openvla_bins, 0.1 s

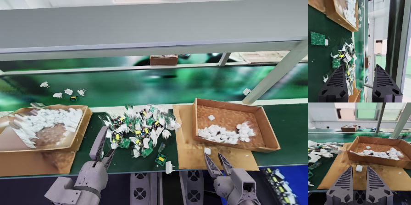R 273 250 542, 3 -31 95, 100 0 -3, 54. L -181 152 470, 3 -52 85, -2 -85 -52, 119. Camera 646, -2 -60 -80

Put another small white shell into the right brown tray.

128 128 128 128 128 128 120 128 128 128 128 128 128 253
